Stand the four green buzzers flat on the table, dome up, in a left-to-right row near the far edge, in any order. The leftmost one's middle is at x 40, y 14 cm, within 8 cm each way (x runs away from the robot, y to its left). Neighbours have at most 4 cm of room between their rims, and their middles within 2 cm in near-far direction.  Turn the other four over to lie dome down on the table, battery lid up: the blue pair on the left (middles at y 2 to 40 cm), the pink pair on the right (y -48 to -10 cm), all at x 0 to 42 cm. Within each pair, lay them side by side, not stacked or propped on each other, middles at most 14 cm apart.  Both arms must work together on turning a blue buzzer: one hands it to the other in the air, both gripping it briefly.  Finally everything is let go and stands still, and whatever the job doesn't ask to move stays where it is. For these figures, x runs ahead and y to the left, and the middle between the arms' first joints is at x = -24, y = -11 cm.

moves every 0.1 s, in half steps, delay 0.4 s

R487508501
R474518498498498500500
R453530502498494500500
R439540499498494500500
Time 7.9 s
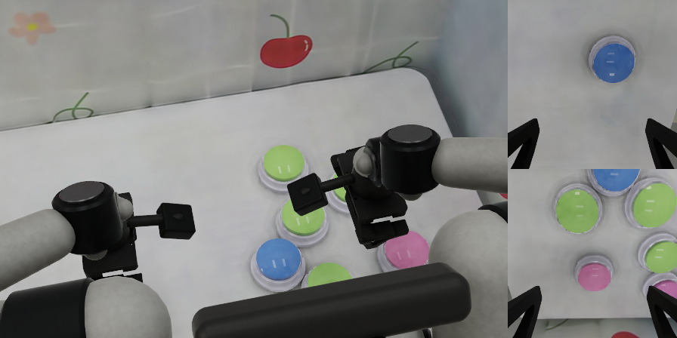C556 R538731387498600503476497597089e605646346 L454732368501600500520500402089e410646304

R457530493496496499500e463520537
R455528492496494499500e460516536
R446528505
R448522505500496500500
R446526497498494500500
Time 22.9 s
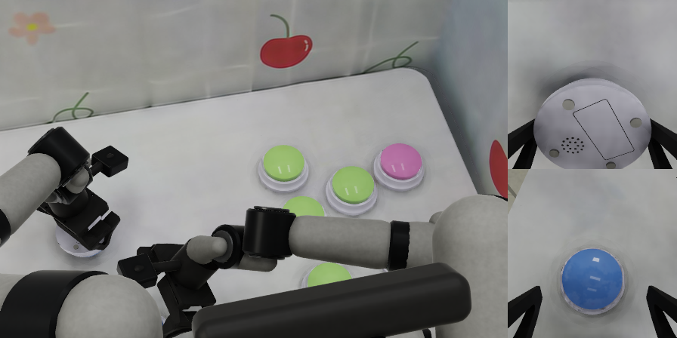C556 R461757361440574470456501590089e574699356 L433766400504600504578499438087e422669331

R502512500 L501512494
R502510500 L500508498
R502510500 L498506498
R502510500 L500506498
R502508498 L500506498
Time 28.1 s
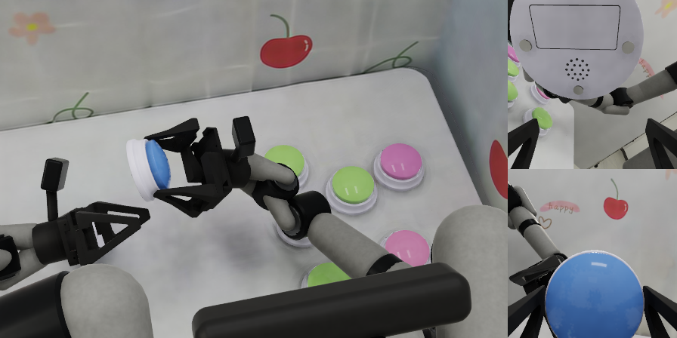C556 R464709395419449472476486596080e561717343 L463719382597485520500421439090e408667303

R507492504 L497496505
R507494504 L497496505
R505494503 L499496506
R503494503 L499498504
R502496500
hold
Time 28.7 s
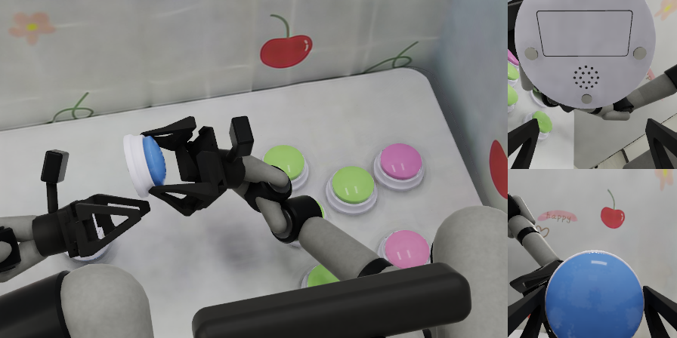C556 R464709395420447473476487596080e559718342 L463719383597485520500421439090e408667304

hold
hold
hold
L499490514
L498482526
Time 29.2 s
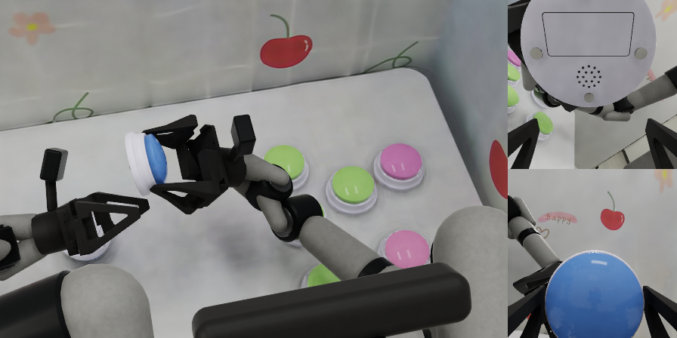C556 R464708396420446473476486596080e559718343 L463718384597485521501421439090e408667305

L500472539
L501472541
L502474537
L502476531
L501480525
L502486519
L502492511
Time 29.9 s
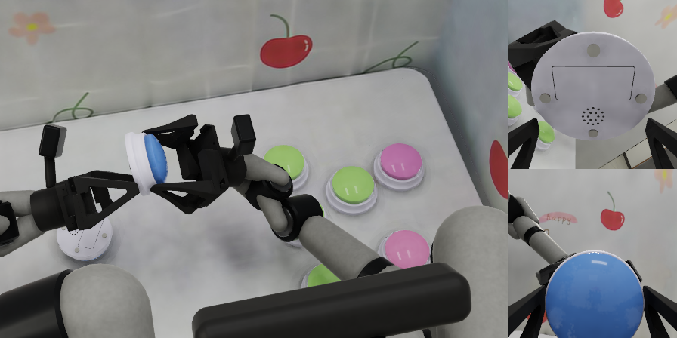C556 R464708396420446473476486596080e559718343 L463713392597485521501421439090e409667308

L501496504
L500498502498500500460
L500500502498500498460
L500500500500500498460
L500500500500500500460
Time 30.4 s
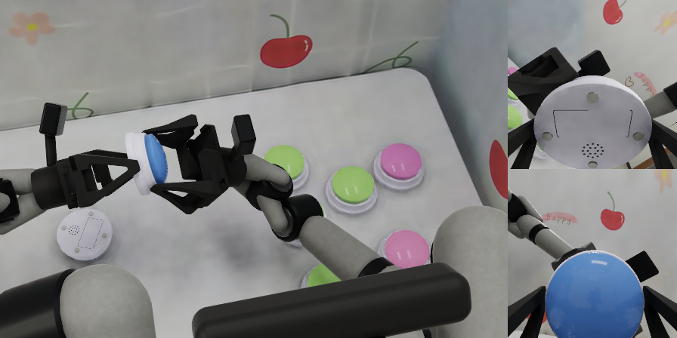C556 R464708396420446473476486596080e559718343 L463709396597485521501421439090e410667310

L498500500500500500460
hold
hold
hold
hold
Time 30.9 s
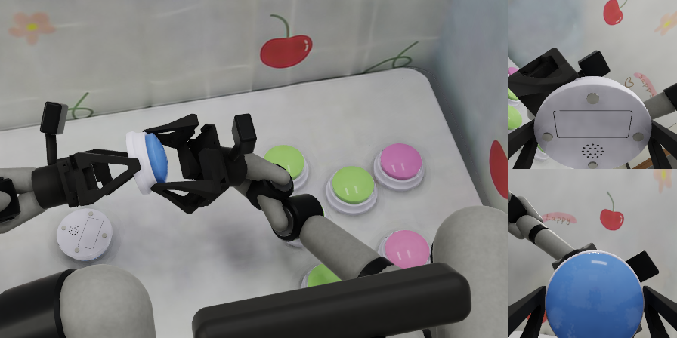C556 R464708396420446473476487596080e559718343 L463709396597485521501421439087e410668311

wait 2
R500500500500500500514
R502500500500502502511
R515500505500500500510 L491508496
R529500510 L488516489
R548514523502502492500 L487526485501504506490
R560526535501504484500 L492538482501506515490
R563534540502504474500 L496538483503508523490
R559534541503504468500 L498538481504510529490
